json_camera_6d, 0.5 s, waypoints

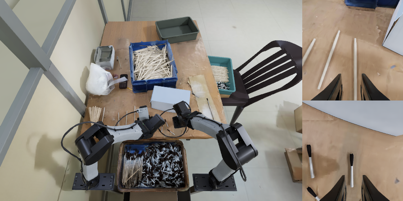R 168 128 992, -6 16 99, 98 -18 9, 22. L -48 103 978, -17 -31 93, 97 -23 10, 25. Camera 952, -2 -54 -84
{"right": {"position": [0.168, 0.128, 0.992], "rotation": [-0.194, -0.971, 0.141, 0.979, -0.182, 0.090], "gripper": 0.022}, "left": {"position": [-0.048, 0.103, 0.978], "rotation": [-0.186, -0.921, -0.342, 0.967, -0.233, 0.101], "gripper": 0.025}}

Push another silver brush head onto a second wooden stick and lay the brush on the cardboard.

{"right": {"position": [0.168, 0.131, 0.995], "rotation": [-0.195, -0.970, 0.147, 0.979, -0.183, 0.089], "gripper": 0.023}, "left": {"position": [-0.044, 0.123, 0.998], "rotation": [-0.145, -0.935, -0.325, 0.974, -0.193, 0.121], "gripper": 0.026}}
